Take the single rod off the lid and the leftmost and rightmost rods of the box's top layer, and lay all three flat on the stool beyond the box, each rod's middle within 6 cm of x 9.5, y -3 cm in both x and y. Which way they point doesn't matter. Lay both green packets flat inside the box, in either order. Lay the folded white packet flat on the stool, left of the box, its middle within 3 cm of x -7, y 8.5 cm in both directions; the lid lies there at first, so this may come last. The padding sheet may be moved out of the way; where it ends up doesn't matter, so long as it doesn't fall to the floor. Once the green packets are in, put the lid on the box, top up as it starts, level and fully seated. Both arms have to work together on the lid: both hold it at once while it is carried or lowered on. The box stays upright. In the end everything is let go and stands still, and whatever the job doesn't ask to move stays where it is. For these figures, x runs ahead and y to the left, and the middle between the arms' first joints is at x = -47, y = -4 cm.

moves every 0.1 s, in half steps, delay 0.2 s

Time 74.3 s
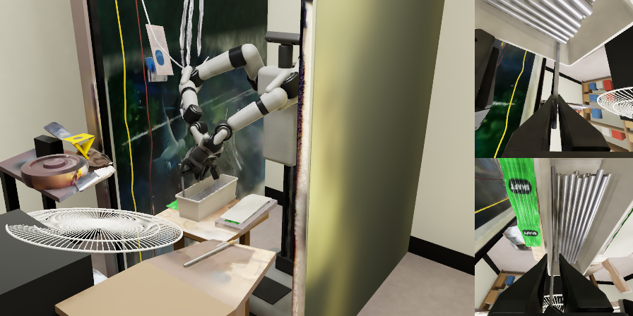C520 R461684698488598482584500446019e451600785 L445671679435574516490512401008e545586677

L496486507
L496482507
L494478507e510500492
L494478507e510502492
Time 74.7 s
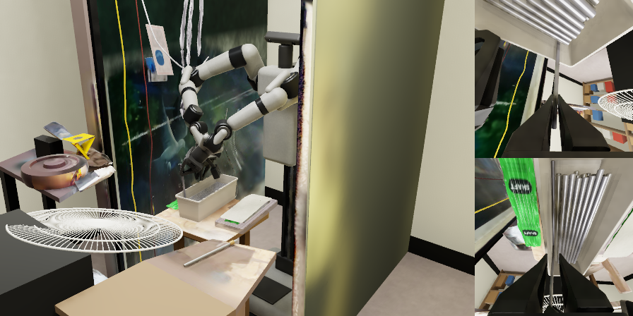C520 R461684698488598482584500446019e451600785 L445670679435574516490512401008e546586677

L497482505
L497484505
L496482507
L496478507
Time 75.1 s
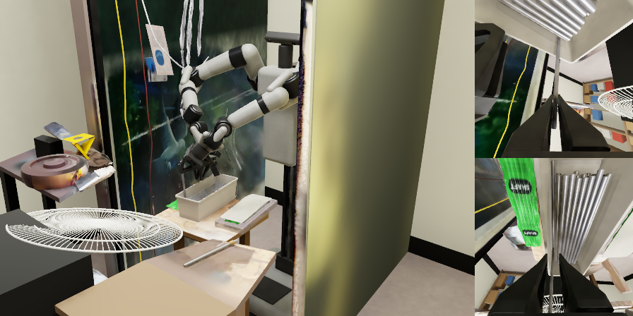C520 R461684698488598482584500446019e451600785 L445668679435574517490513401008e547585676

L497482505
L495488505
L495490505
L495490505
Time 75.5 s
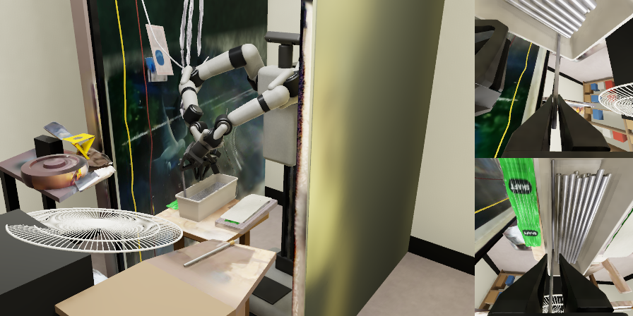C520 R461684698488598482584500446019e451600785 L445666680435574517489513401008e547584676

L495490505
L495492505
L495492505
L495490505
L495492505
L495492503
L495490505
L495490505
L495492505
L495482505504500501493
L495474503504502499493
L497468505506504499493
L497468503506504499493
L497470503506504499493
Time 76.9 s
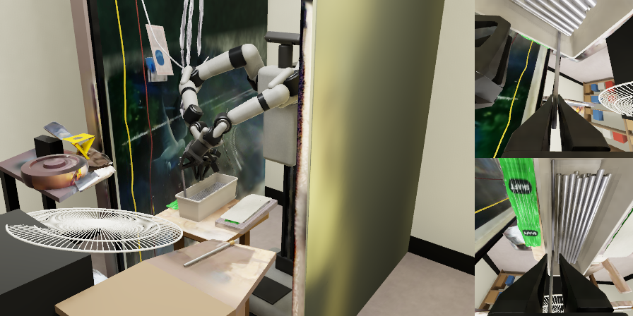C520 R461684698488598482584500446019e451600785 L445663680435574518488514402008e547583676

L497470505506504499493e507498496
L499472506506504499493e510502492
L502478507504504499493
L501478506504504499493
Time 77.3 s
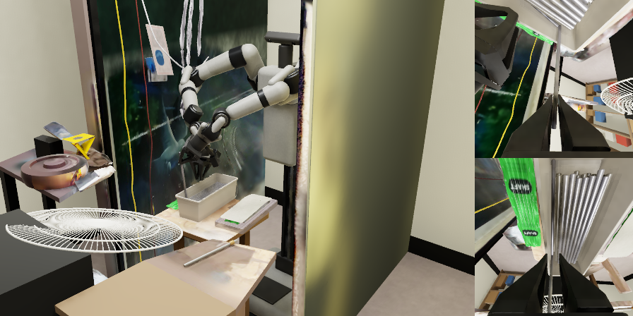C520 R461684698488598482584500446019e451600785 L444658680437574522487517402009e548582676

L500474508504504499493
L502472509506504499493
L502474507506504499493e510502492
L504474507506504499493e511504490
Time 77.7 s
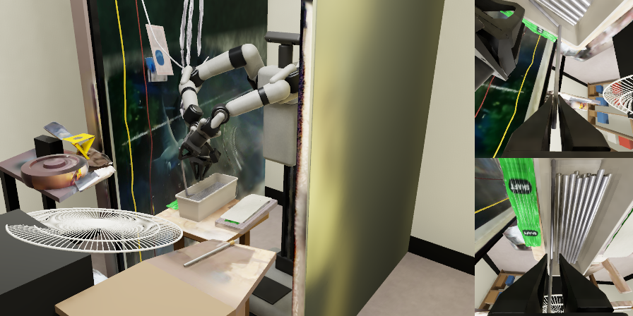C520 R461684698488598482584500446019e451600785 L445654680437574524485519403009e549581676

L506482508504504499493
L506482510504504499493
L505478512505506497493
L507476512505504497493
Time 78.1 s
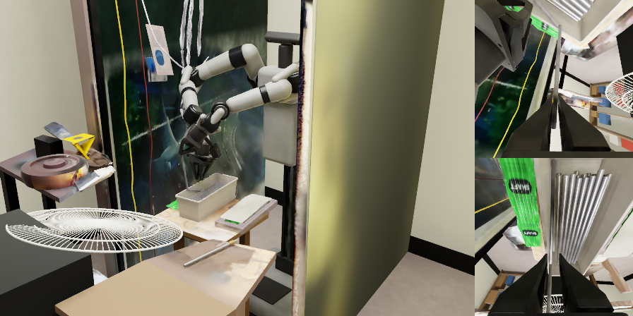C520 R461684698488598482584500446019e451600785 L445650681438573527483522404009e550581675

L508480510505504497493e513508491
L510482511e515514487
L511492507
L504496482498496500494
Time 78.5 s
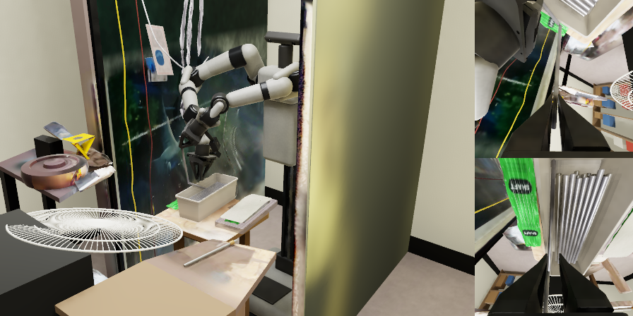C520 R461684698488598482584500446019e451600785 L446644687441573534478527406007e551580675

L493488468493494502494
L493486468493494504494
L493486468493494504494
L491486467493494504494
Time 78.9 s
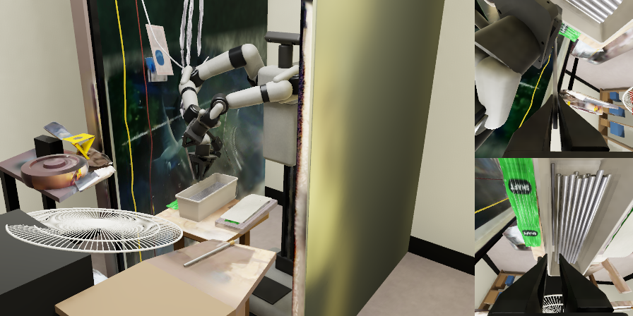C520 R461684698488598482584500446019e451600785 L448646691443573538477530407007e551582674

L492488465493492504494
L494488474493494504494
L496492481495496503494
L496496491
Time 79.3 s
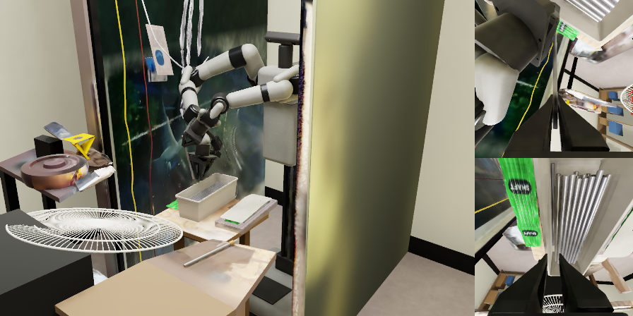C520 R461684698488598482584500446019e451600785 L448645688442573536478529407007e552582674

L497498497
hold
hold
hold
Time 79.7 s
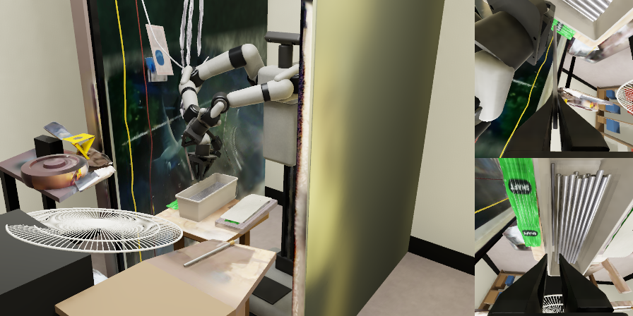C520 R461684698488598482584500446019e451600785 L447645687442573535479528406007e552581674

hold
L494496484489496502494
L489492469479494503494
L489490460474492504494
L489492458472492506494
L495514470481494502494
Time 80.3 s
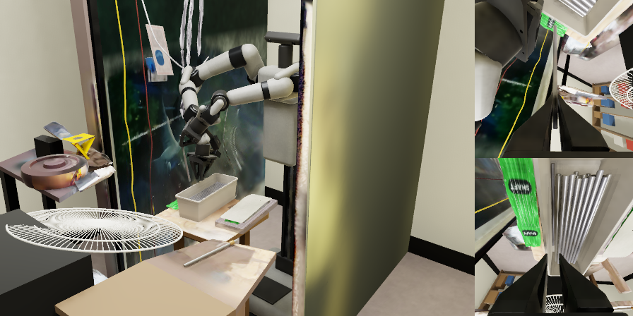C520 R461684698488598482584500446019e451600785 L445643682438575524483517403007e552580674

L499528487492498500494e502522492
L502528499e502526490
L505532503
L505528503
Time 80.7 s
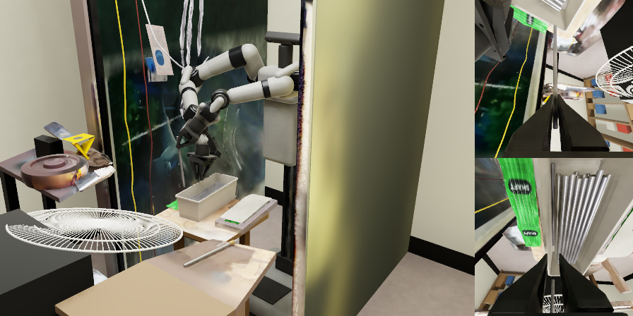C520 R461684698488598482584500446019e451600785 L443644677435575515485507401007e552580674

L504526501
L504520501
L504522501
L502522500
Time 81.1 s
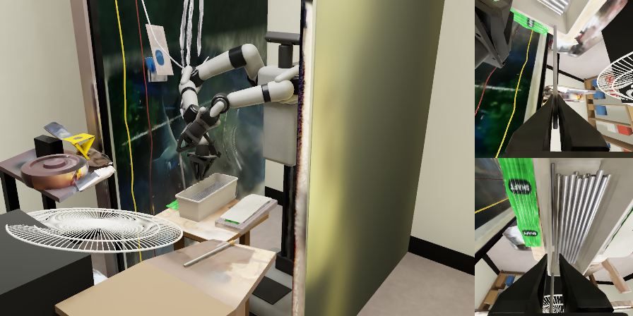C520 R461684698488598482584500446019e451600785 L444647677436575515485507401007e552582673

L504526501
L504526501
L504520501
L501514502e503516495
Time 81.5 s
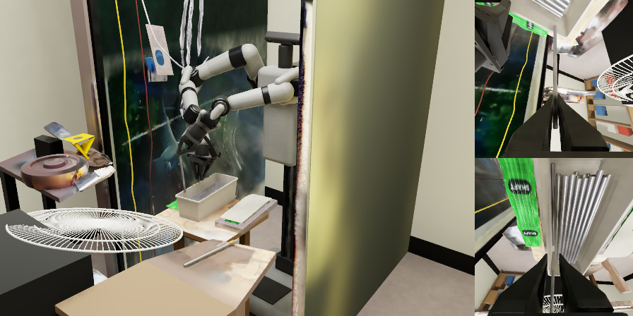C520 R461684698488598482584500446019e451600785 L444650677436575515485507401007e552584673

L501510502e503514495
L504510501
L505510503
L505508503
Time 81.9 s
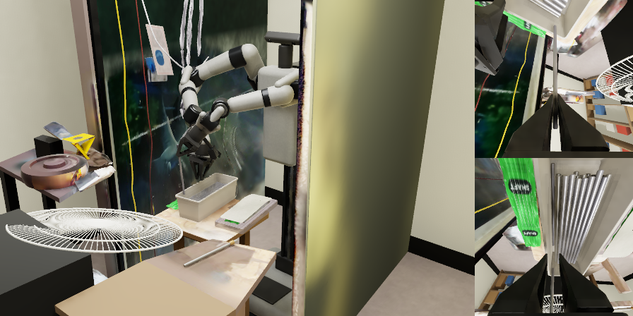C520 R461684698488598482584500446019e451600785 L443651676435575515486507401007e552585673

L504506501
L501504502
L501504502
hold
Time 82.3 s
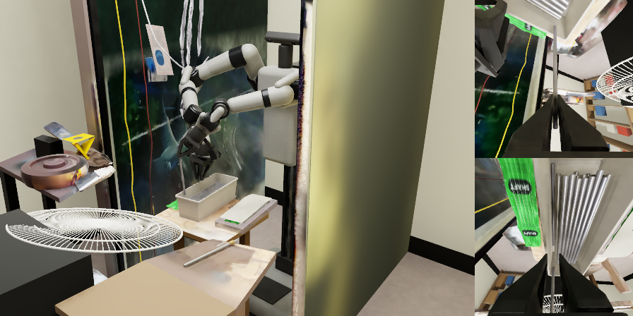C520 R461684698488598482584500446019e451600785 L444651676436575515486507401007e552586672

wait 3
L498508501
L493516504499500498494
L491522504497500495494
L490524506
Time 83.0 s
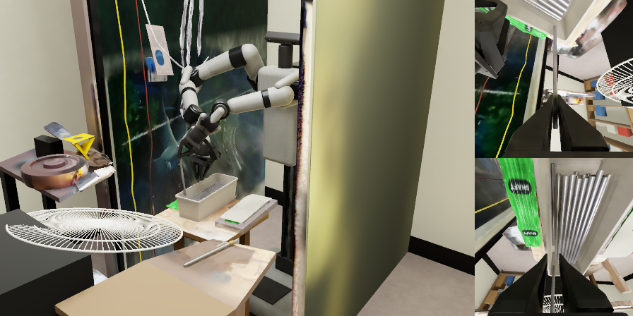C520 R461684698488598482584500446019e451600785 L444653677436576515485507401007e552586673

L496530499
L500536498
L500538498
L499534498
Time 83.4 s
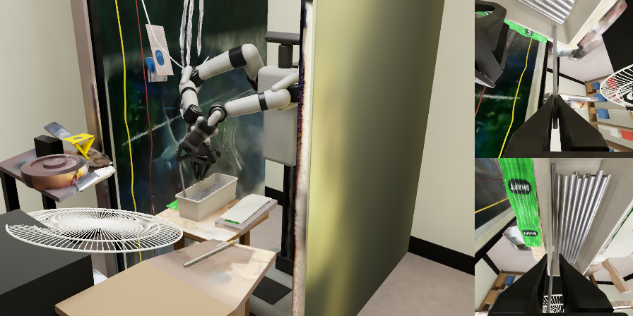C520 R461684698488598482584500446019e451600785 L443658678438577515485507401007e550589673

L499532498
L499530498
L499520498
L499516498
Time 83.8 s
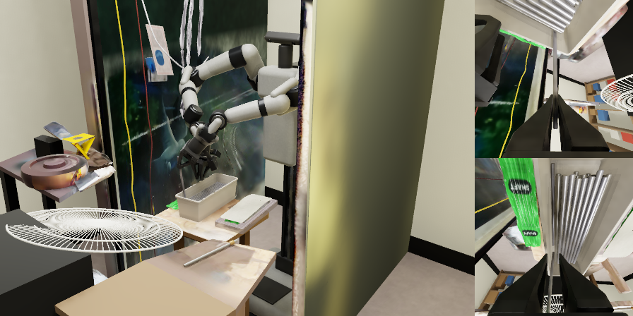C520 R461684698488598482584500446019e451600785 L443665678438577515485507401007e549592673

L497514495
L499514498
L498512500
L499512498
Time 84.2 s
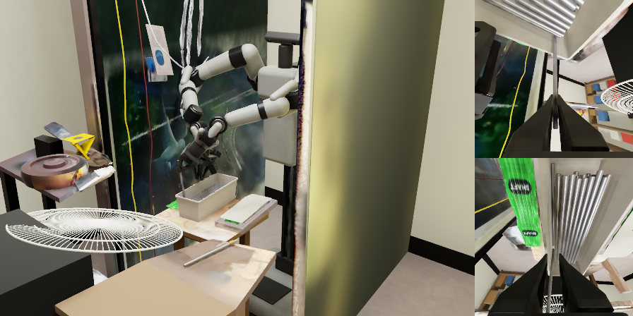C520 R461684698488598482584500446019e451600785 L443667678438577515485507401007e548594673

L499514498
L499516498
L499510498
L499504498
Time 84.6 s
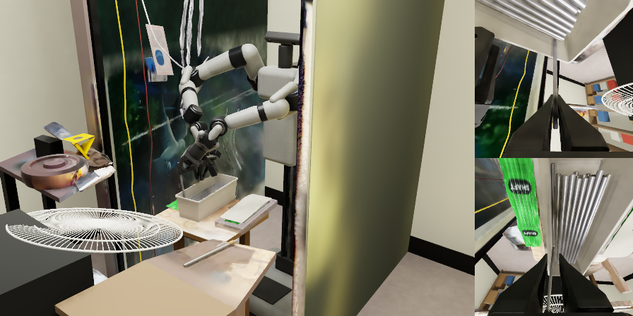C520 R461684698488598482584500446019e451600785 L443670679438577515485507401007e548595673

hold
L499500496
hold
hold
hold
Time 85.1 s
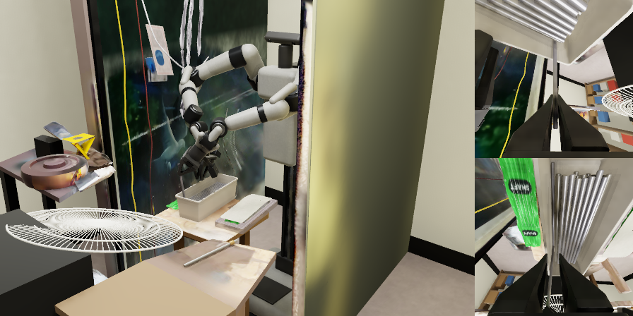C520 R461684698488598482584500446019e451600785 L443670679438577515485507401007e548596673

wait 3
L503502503
L507502504502498500494
L509502506506500501494
L510502509508500502494
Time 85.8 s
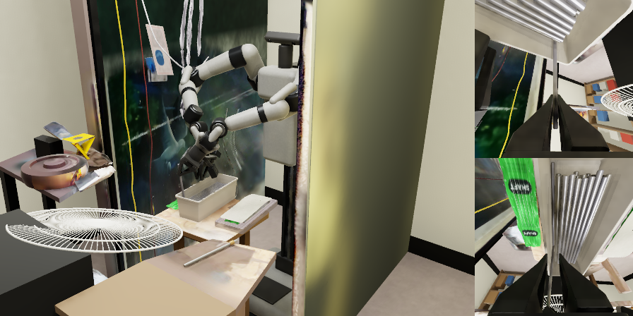C520 R461684698488598482584500446019e451600785 L443671678438577513486506401007e548596673

L510504511511500498494
L509506514513500497494
L508506516515500497494
L509506521517502496494
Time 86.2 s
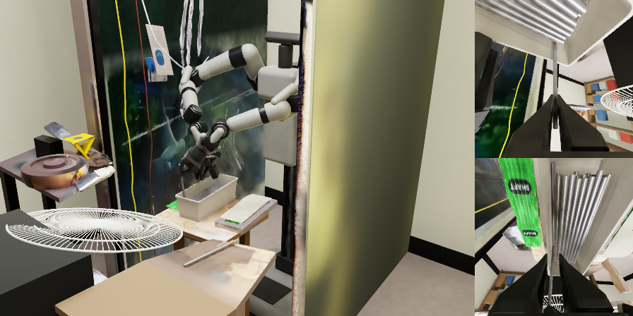C520 R461684698488598482584500446019e451600785 L444671678437576516486508401007e550596673

L507506520515502497494
L508506518509502496494
L508506518509502496494
L508506518507502496494
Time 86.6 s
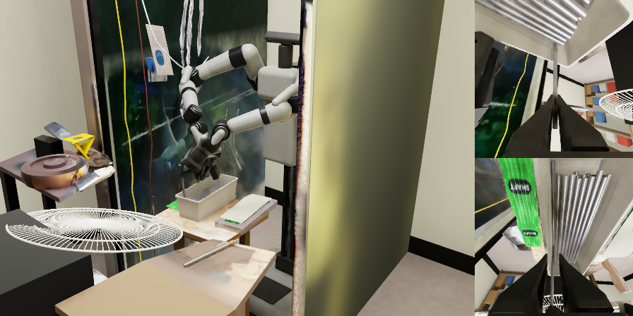C520 R461684698488598482584500446019e451600785 L445671677437576518487512402007e550597672

L508506518507502496494
L508506518507502498494
L508506518507502498494
L506506516507502498494
L505506515505502497494
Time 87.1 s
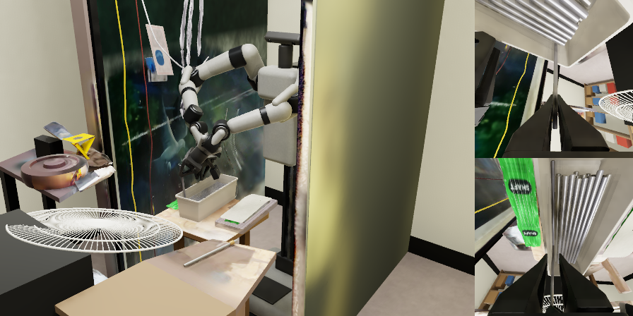C520 R461684698488598482584500446019e451600785 L445671677437576518488513402007e550597672

L505506514
L503506513
L503506513
L503506513
L503506513
L503506513
L503506513
L503506513
L503506513
L503506513
L503508513507502498493
L503510515511504497493
L503508515509504496493
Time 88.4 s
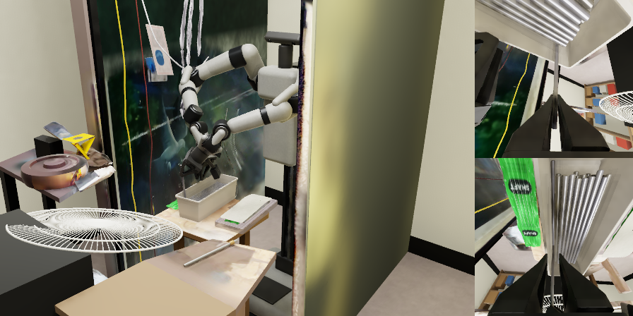C520 R461684698488598482584500446019e451600785 L445671678438576519488514402008e550597672

L504508519507504498493
L503508521505504497493
L503508521505504497493
L504508519
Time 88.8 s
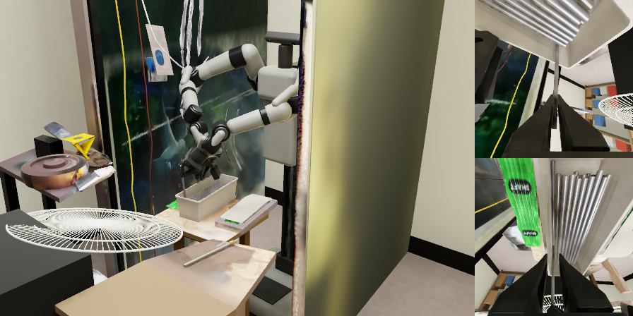C520 R461684698488598482584500446019e451600785 L445671677438576521488517402008e549597673

L504508519
L504508519
L504508519
L504508519
L504508519
L504508519
L504508519
L504508519
L501506521
L501502521503504497493
L501498521503504497493
L499494520503504495493
L500490518505504497493
L498486518505504497493
L498482516505502497493
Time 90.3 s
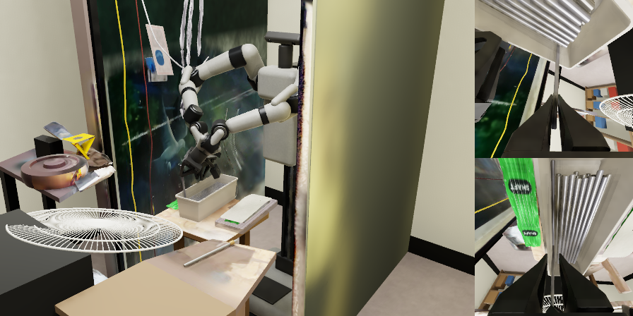C520 R461684698488598482584500446019e451600785 L445670677440577521488517402008e549597673

L498478516506504499493
L498480516506504499493e503502497
L500480516506504499493e505504497
L502482519504504499493
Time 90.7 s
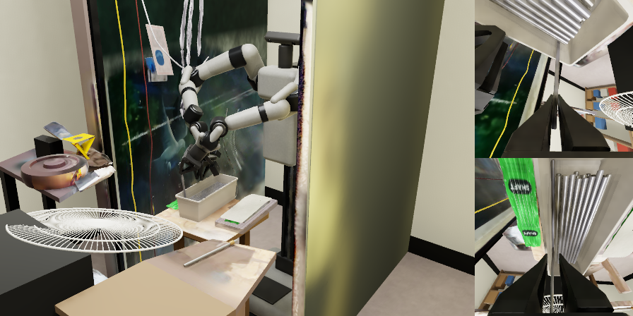C520 R461684698488598482584500446019e451600785 L445667677440577522488519402008e549596673

L502482519
L502480519505504497493
L502478517507504498493
L502488517504504499493
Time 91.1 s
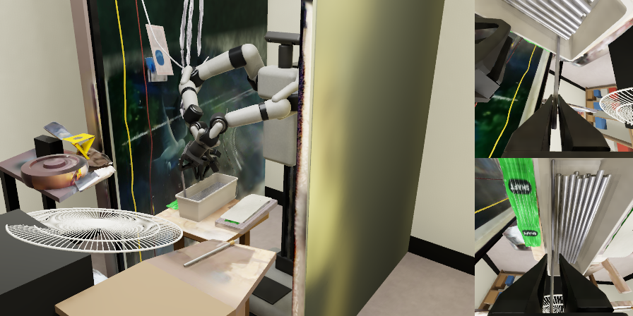C520 R461684698488598482584500446019e451600785 L445664677441577522488519403008e549595672

L502494517
L502498517
L502498517
L500498516
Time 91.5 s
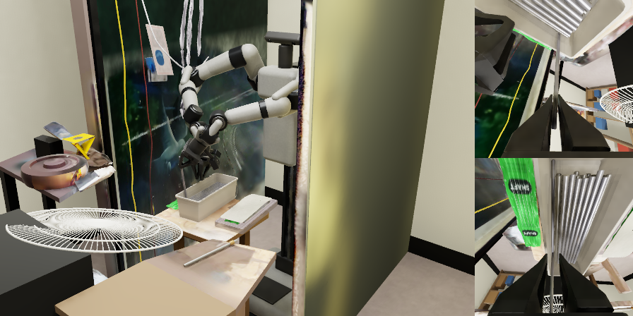C520 R461684698488598482584500446019e451600785 L445662678441577523488519403008e549594672

L500500516
L500500516
L502500517
L500500516
L500500516
L500500516
L500500516
L502500517
L502492517
L502486517507502498493
L503482515507502498493
L505482515505504497493
L506482516505504497493
L506478518506504499493
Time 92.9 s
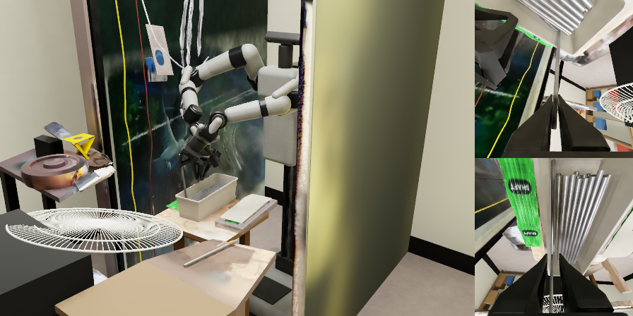C520 R461684698488598482584500446019e451600785 L445660678441577523488520403008e550593672

L506478518506504499493e507502496
L506480518507502498493e507504496
L506486518505502497493
L509492514
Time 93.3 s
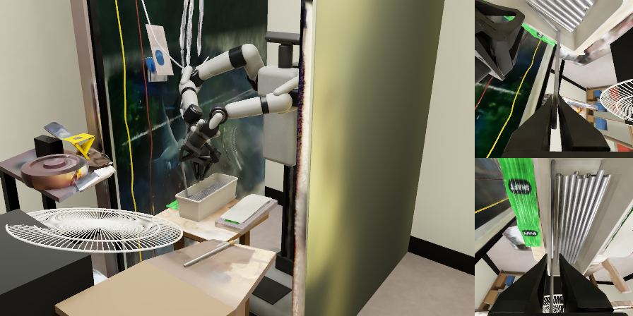C520 R461684698488598482584500446019e451600785 L445654679441577525487522403008e551591672

L507494514
L505498515
L503502515
L503502515
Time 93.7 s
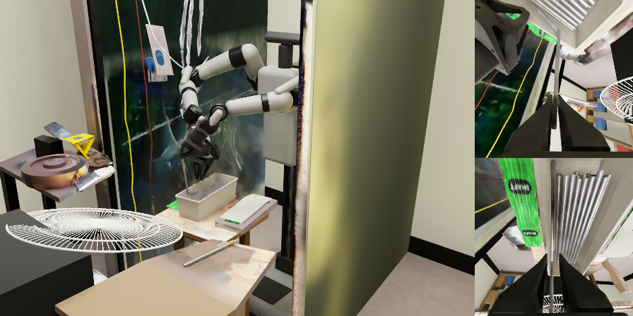C520 R461684698488598482584500446019e451600785 L446653679441577525488522403008e552591671

L503502515
L503502515
L503502515
L503502515
L503502515
L503502515
L503502515
L503502515
L503502515
L505496515
L506490518505504497493
L508484518505504497493
L508484518505504497493
L508484518505504497493
L508484518505502497493e507506496
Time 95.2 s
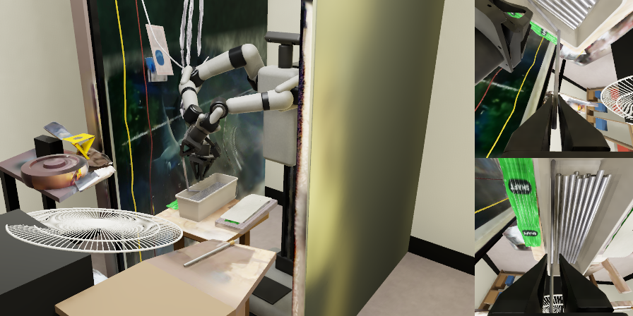C520 R461684698488598482584500446019e451600785 L446650679442577526488523403008e552590671

L509482521505502497493e508508494
L510490517
L512496511505502495493
L513494513505502495493
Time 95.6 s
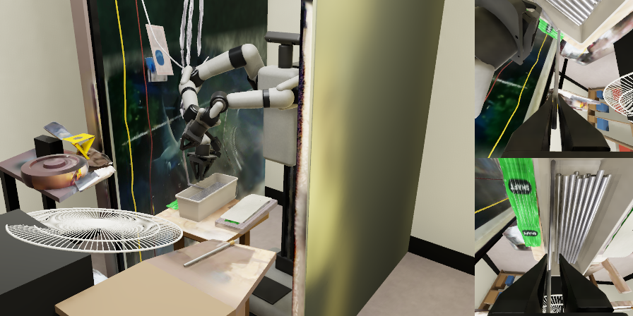C520 R461684698488598482584500446019e451600785 L447645681442577527487525404008e553589671

L509496514
L507502512
L507508512
L508508510
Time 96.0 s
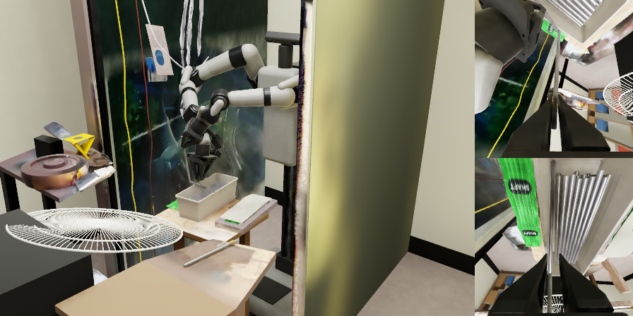C520 R461684698488598482584500446019e451600785 L447644681442577528488526404008e554588671

L507508512
L505508512
L505508512
L506508510
L506508510
L506508510
L506508510
L506508510
L506508510
R494500499493502504500 L506508510
R486498499486504509500 L505508512
R490504500486502507500 L505508512
R493510496491502504500 L506508510
R496510491491500504500 L506508510
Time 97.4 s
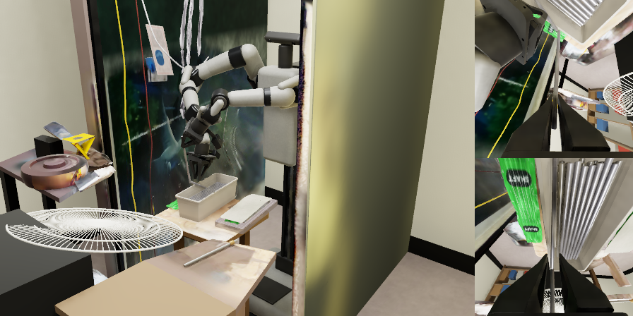C520 R459684698483595475584501445019e451600787 L447644681442577528487526404008e554588671

R498508489491500504500 L505508512
R503506495 L506508510
R501508494496500501500 L505508512
R498508489493498504500 L505508512
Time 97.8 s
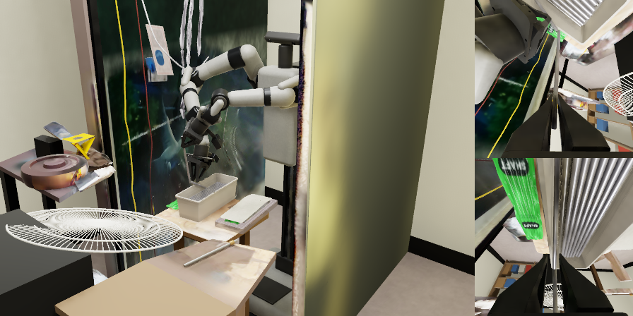C520 R457685696480594471583500444019e452601789 L447644681442577528487526404008e554588671

R501508494495498503500 L505508512
R509504498 L505508512
R509500498 L506508510
R507498498 L506508510
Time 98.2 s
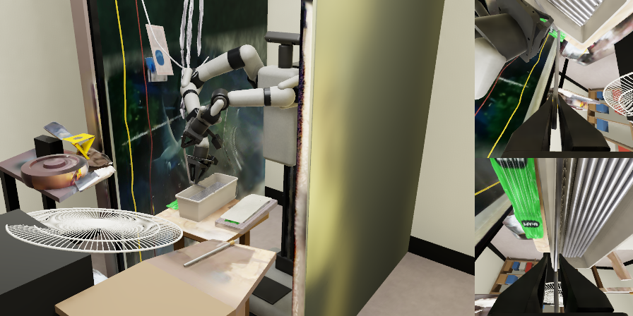C520 R456686695478592468583501444019e452602789 L447644681442577528487526404008e554588671

R507500498 L505508512
R507500498 L505508512
R505500497 L506508510
R504500499 L506508510
L506508510
L506508510
L505508512
L505508512
L505508512
L506508510
R500502500500500500481 L506508510
R500502500500500500481 L505508512
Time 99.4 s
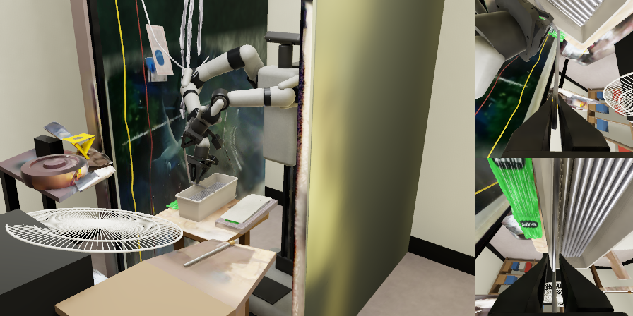C520 R457686695478592468583500445019e452602789 L447644682442577528487526404008e554588671

R498502500500500500493 L505508512
R498502500500500500494 L506508510
R498502501500500500494 L505508512
R500502500500500500494 L505508512
L506508510
L505508512
L505508512
L506508510
L506508510
L505506512
L505508512
L505508512
L506508510
L505508512
L505508512
L505506512
L505508512
L500504500499498498493
L492500490494492499493
L487494478490488500493
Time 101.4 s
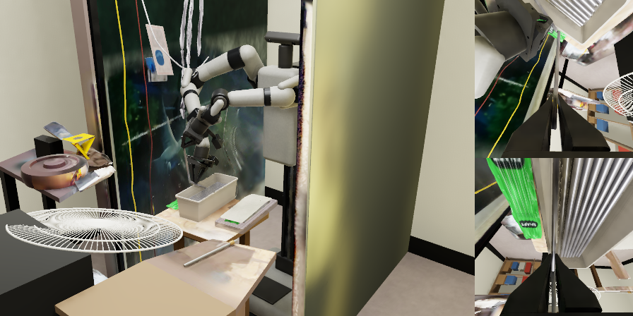C520 R457686695478592468583500445007e452602789 L448644681443577528488526404008e554588671

L483488469487486503493
L483476459482478506493
L484464449477470509493
L485458449477472511494
